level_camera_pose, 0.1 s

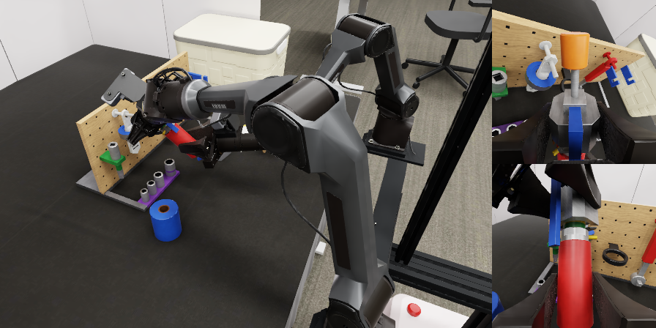R -129 489 671, -96 20 19, 17 -8 98, 38. L -198 421 678, -31 57 76, 58 -52 63, 46. Camera 639, 0 64 77, 100 -1 0
R468622418404520519517492598038 L451605420469557576558448563046

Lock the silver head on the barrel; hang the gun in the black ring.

R468622418404520519517492598000 L451606419469558575558449563001
